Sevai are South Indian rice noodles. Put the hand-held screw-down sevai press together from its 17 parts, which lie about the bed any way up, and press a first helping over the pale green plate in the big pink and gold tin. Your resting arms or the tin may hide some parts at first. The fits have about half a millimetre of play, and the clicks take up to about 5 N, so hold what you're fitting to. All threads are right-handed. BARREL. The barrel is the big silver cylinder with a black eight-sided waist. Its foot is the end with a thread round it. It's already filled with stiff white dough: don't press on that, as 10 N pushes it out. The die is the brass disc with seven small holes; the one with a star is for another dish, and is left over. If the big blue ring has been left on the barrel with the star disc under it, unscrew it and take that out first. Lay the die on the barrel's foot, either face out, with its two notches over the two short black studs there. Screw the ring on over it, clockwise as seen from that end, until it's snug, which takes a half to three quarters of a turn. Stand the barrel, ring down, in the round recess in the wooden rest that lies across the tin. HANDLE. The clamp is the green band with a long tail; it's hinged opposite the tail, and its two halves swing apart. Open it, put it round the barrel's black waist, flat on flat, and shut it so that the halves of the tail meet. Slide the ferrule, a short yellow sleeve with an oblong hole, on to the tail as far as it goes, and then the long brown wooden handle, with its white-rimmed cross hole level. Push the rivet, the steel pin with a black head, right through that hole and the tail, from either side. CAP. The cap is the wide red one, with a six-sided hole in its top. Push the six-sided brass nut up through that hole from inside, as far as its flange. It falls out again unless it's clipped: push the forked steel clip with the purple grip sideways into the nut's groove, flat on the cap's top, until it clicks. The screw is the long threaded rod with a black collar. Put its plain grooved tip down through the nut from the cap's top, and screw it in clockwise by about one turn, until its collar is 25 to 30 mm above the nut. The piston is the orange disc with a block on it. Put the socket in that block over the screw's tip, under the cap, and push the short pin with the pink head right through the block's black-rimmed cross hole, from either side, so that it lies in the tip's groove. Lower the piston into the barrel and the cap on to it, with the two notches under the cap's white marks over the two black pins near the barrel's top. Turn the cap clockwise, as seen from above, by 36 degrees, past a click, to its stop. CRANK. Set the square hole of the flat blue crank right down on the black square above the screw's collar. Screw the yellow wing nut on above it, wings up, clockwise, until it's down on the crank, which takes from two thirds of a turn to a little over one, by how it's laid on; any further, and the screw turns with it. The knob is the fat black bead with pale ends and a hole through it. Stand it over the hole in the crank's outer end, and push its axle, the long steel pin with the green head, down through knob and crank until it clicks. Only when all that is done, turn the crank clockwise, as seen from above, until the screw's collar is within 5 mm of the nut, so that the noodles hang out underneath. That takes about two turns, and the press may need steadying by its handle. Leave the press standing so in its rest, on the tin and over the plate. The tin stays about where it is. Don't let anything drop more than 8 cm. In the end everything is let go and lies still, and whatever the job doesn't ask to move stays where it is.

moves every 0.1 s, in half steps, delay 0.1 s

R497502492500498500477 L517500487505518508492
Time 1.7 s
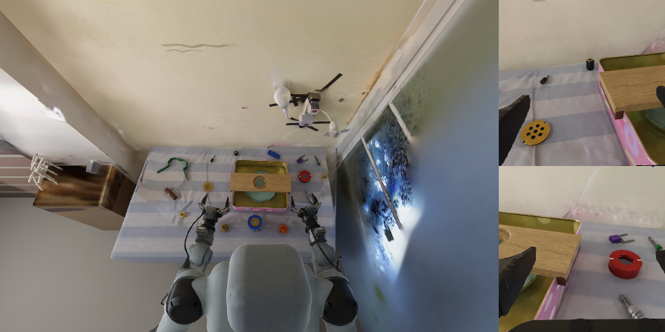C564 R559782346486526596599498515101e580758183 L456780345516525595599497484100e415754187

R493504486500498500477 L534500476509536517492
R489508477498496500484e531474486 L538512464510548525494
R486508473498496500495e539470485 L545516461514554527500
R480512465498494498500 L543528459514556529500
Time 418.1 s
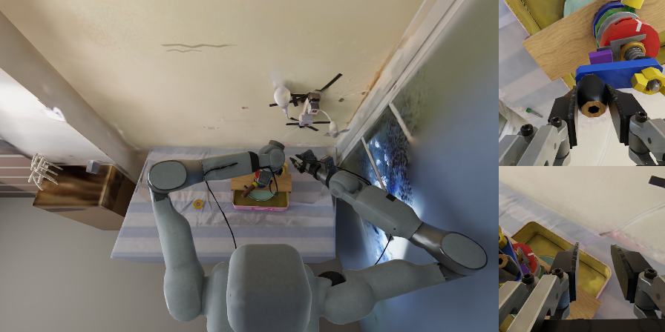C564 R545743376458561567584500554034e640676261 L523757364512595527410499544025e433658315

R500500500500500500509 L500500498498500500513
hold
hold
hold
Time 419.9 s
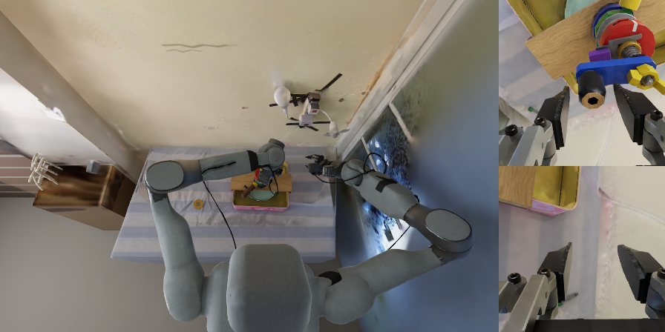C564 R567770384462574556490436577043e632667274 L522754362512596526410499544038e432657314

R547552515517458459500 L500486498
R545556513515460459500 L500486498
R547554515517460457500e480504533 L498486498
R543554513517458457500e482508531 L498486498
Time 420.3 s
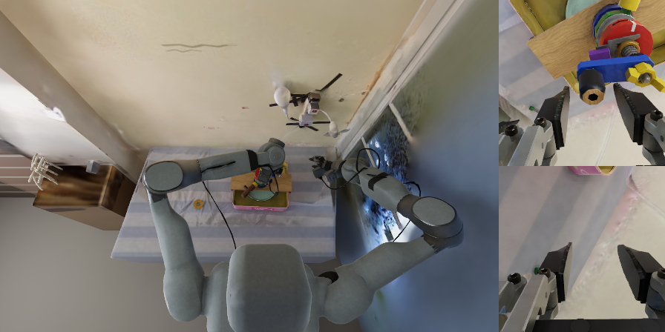C564 R577781388469577555443439554043e626665283 L522752362512596526410499544038e432656313

R543556513517460459500 L500488498
R543554513517458459500 L500488498
R547556513517458459500 L500488498
R547556513517460459500 L500488500
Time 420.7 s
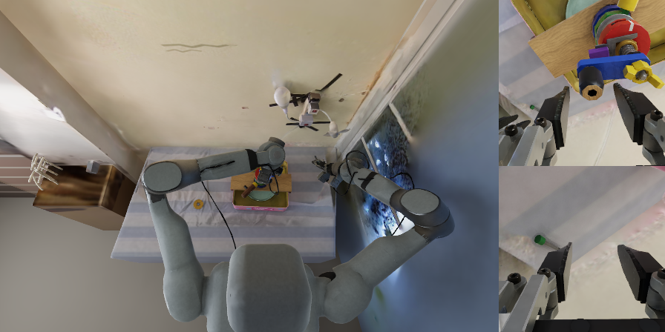C564 R586792392475578557414455523043e622666290 L522750361512596526410499544038e431655313

R545556513517460457500 L500490498e492504499
R545556511517460457500 L500490500e492506501
R545554511517458457500 L502492496
R542552509515462461500 L500494496
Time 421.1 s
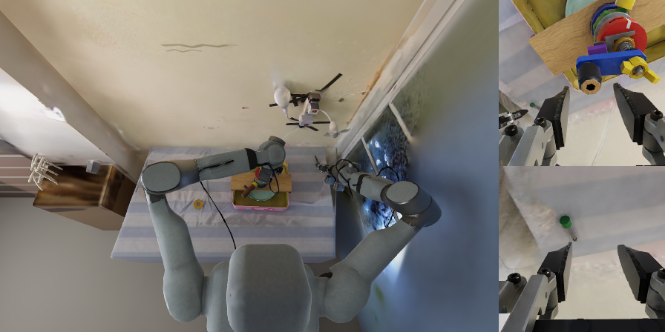C564 R593801395481577561402480494043e617668297 L522748361512596527410499544038e431656313

R538546508514466467500 L498492498
R522528503507482482500 L500494500
R512512499500498494500e489504509 L500496500
hold
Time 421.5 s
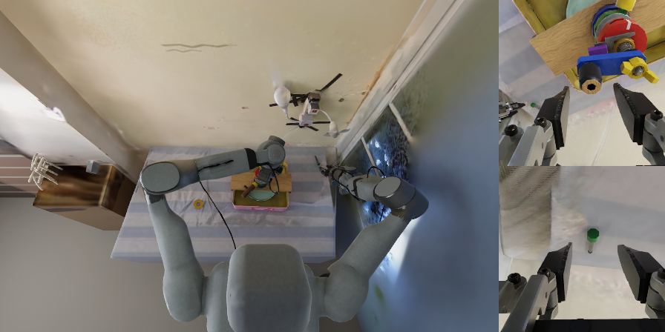C564 R599808396483576563403500475043e612672302 L522748361512596526410499544038e430655313

hold
hold
hold
hold
hold
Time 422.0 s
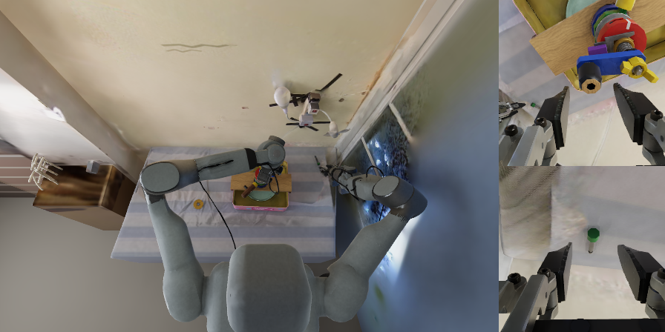C564 R599808396484576563403500475043e611672303 L522748361512596526410499544038e430655313

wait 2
R495514512500502500492
R490528523500502500492
R486538529500500500495
R490540531
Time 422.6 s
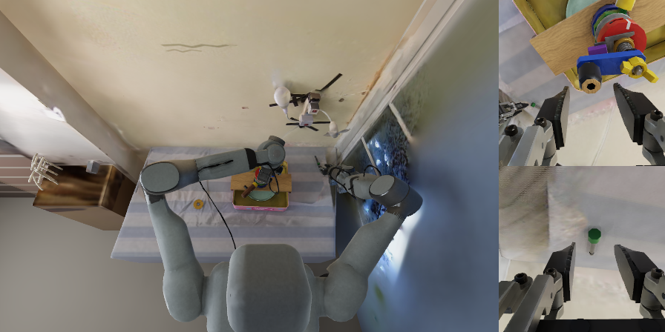C564 R598811399485576564403500476037e610675305 L522747361512596526410499544038e430655313

R492538528
R492534526
R495520514
R498508504
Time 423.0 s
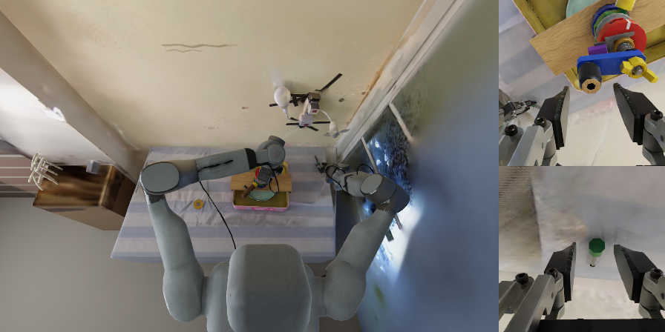C564 R597817405485575564403500476036e607682309 L522747361512596526410499544038e430655313

hold
R498504498
R498504498
R498504498
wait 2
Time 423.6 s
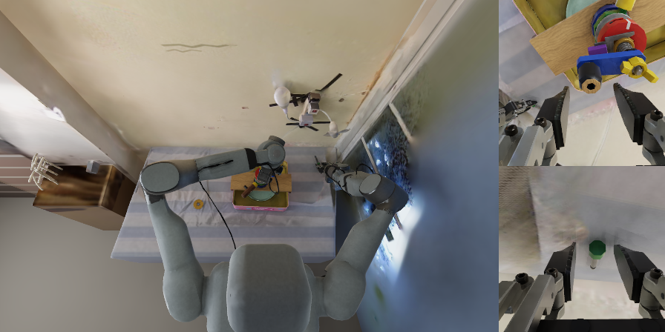C564 R596818405485576564403500476036e606682309 L522747361512596526410499544038e430655313

hold
R498502500500502500463
R498500500500502500463
R498500500500500500475
R500500498500500500487
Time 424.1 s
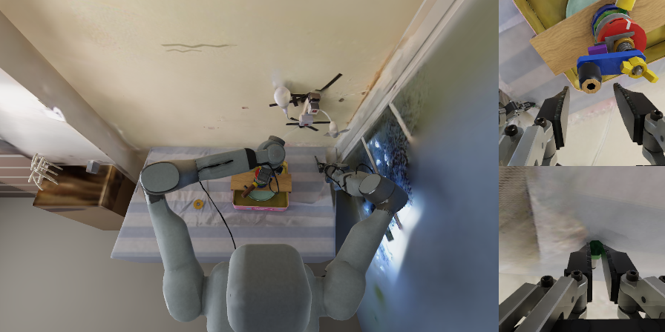C564 R596818405485576564403500477013e606682309 L522747361512596526410499544038e429656312

R500500498500500500487
R500500500500500500487
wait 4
R500486500 L493508484493492490510
R500470500 L486516467485482479510
R488448497492508505490 L475528448476472468507
R481438491485516511490 L472538432470466462500
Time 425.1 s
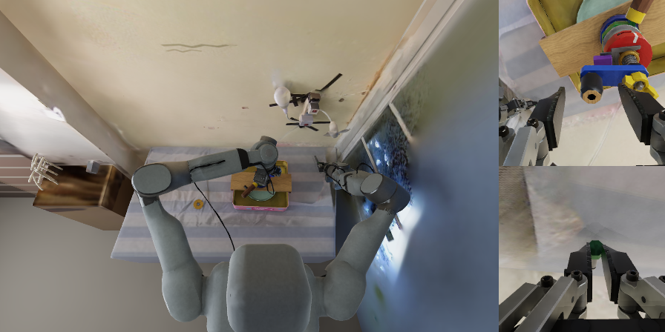C564 R595814403485578561402498479013e607677308 L520749355523595519407516532047e419660309

R457422489479526519490 L466540432469464460500
R445420480470532524490 L467542430467464458500
R435414484468532526490 L466542438467464458500
R439414486468534524490 L466544442467464460500e402564432
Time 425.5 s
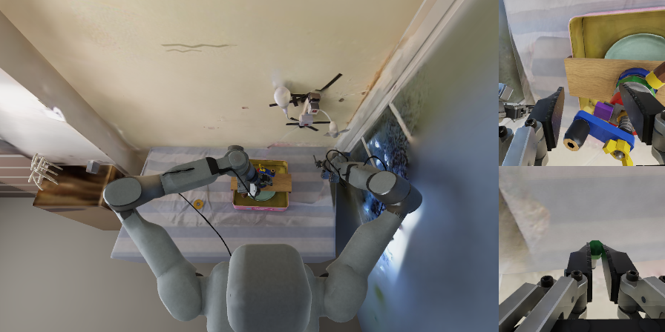C564 R587802399485586548401483500013e607668305 L514755345546589510411545503047e400670302

R437414488470532524490 L467542448465464458500e413562424
R441414490470532524490 L465544450465464458500
R445416488470534522490 L463544455465462460500
R445414490470534522490 L465540458465462460500
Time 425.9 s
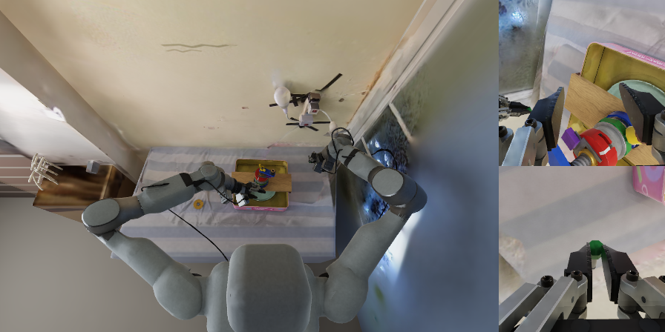C564 R573785392478593528412468535013e604659303 L507762335572569506437569464047e380684284

R445416488470532524490 L466534468467462460500
R447418489470532522490 L466532472465462460500
R449418487469534522490 L465528482465462458500
R447418487469534522490 L464526492467462458500
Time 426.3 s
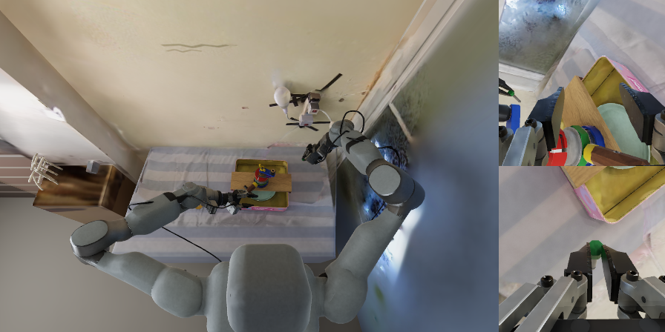C564 R560769387465593511430467563013e600655303 L501766330588545515474571435047e372694269

R449420489470534522490e518512495 L462524500467462460500
R447420487469534522490e528520494 L464522502465464460500
R439418484468534528490 L463528508465464460500
R443422484468534526490 L463536510465462460500
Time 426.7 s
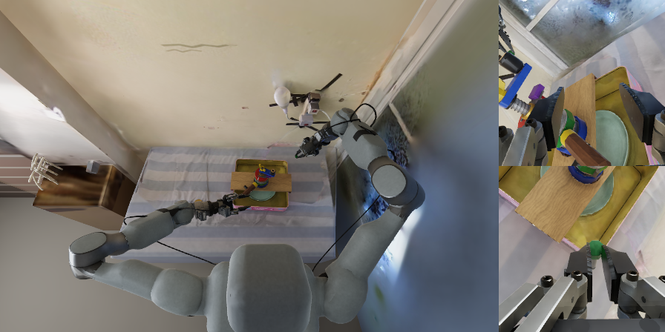C564 R550754383453588500451474583013e601655302 L495767332592524529510558419047e369698262

R447424483468536524490 L463552514465462460500
R447424483468534524490 L465562516467464460500
R449426481470530522490 L467578522467466460500
R451434481471530520490 L466590526465466460500
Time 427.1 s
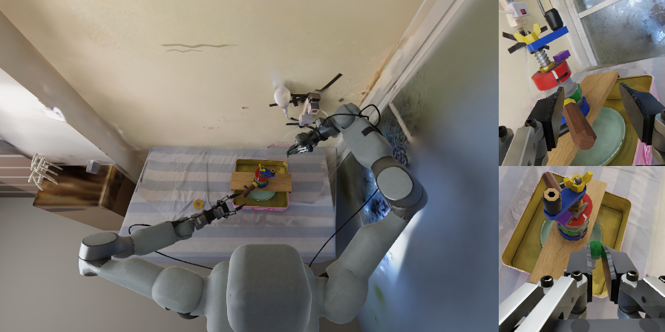C564 R537737378436576493480492598013e604655301 L487777338585503553551525418047e371710261

R467468486481520515490 L470580526470468466500
R483500489489510509490 L466566530474468468500e524620407
R494510496494506504490 L475542516485480481500e518572439
R500506498 L486520503496492496500
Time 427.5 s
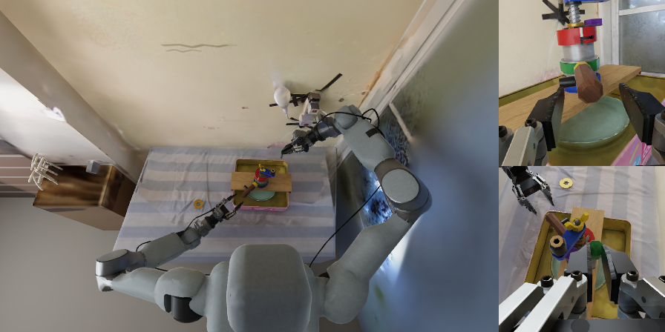C564 R532734376430571493490501600013e606655299 L483788342575498566566502425047e374728252

L498502502
hold
L502504498
L502504498
hold
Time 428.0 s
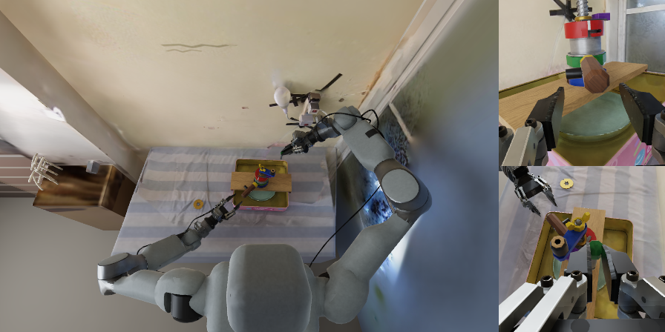C564 R532734376430571492491501600013e606655299 L482789343574498567568501426047e375731248

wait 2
Le504514474
Le509530449
Le514536437
L496500502e516534441
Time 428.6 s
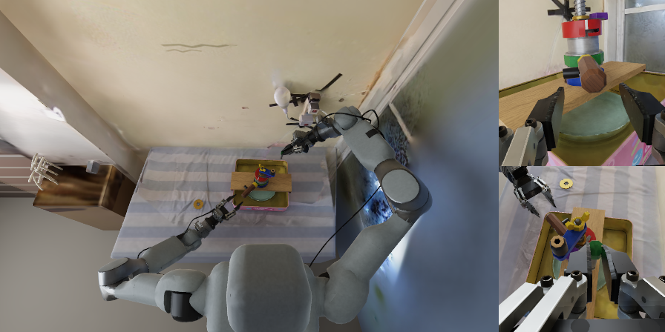C564 R532734376430571493491501600014e606655299 L482788343574497567567501426047e376735244

L496504496
L499510490
L501510492
L500506496
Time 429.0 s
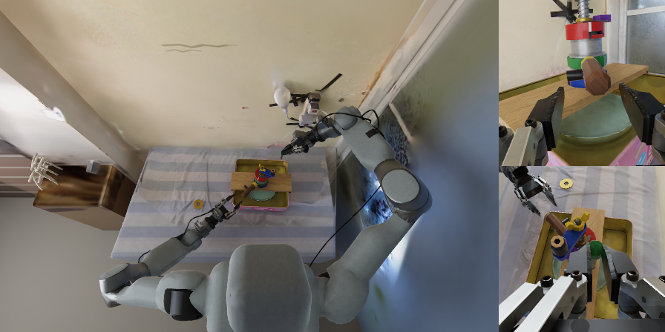C564 R532734376430571493491501600014e606655299 L482789343574497568568501426047e377737239

L500502496
hold
hold
hold
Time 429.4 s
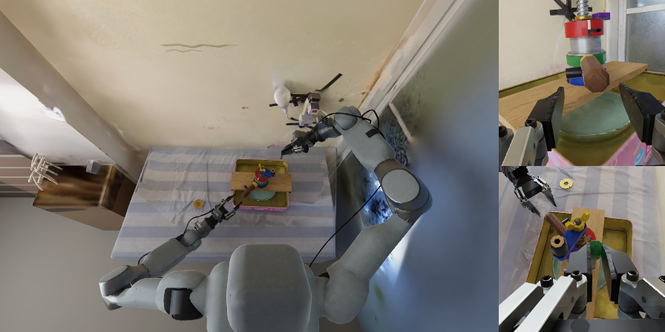C564 R532734376430571493491501600014e606655299 L482789343574498568568501426047e378738238

hold
hold
L514498507498496500500
L527498514498492502500
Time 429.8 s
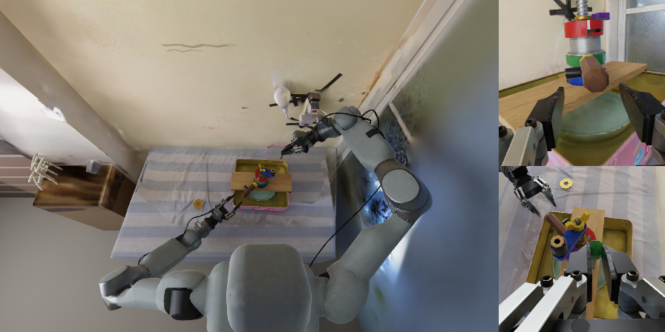C564 R532734376430571493491501600014e606655299 L482789343573498568568501427047e378739238

L537492518
L535494520500496498500e524536494
L528494526e526538494
L522496526
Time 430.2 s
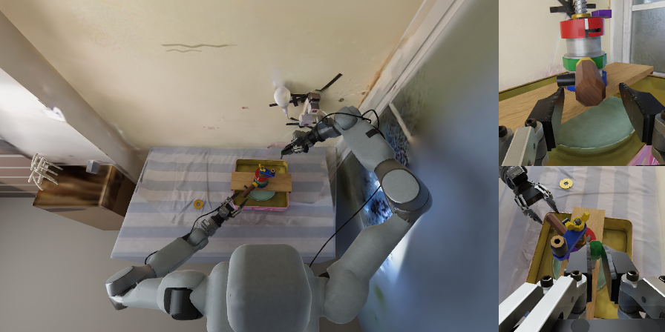C564 R532734376430571493491501600014e606655299 L490788347571499571571500429047e382744238

L509498517
L501498508
L498500504
hold
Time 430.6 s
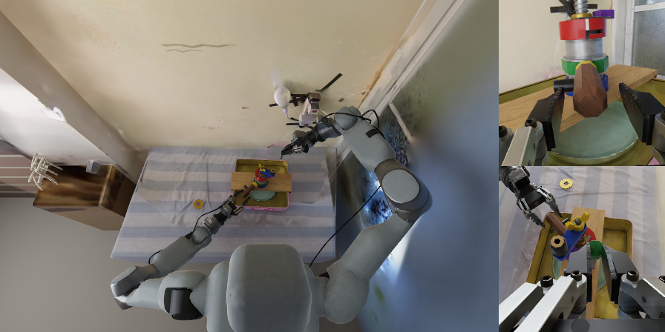C564 R532734376430571493491501600014e606655299 L491788349571499571571500429047e384747238

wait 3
L500500502500500500465
L500500500500500500465
L500500500500500500474
L500500500500500500488
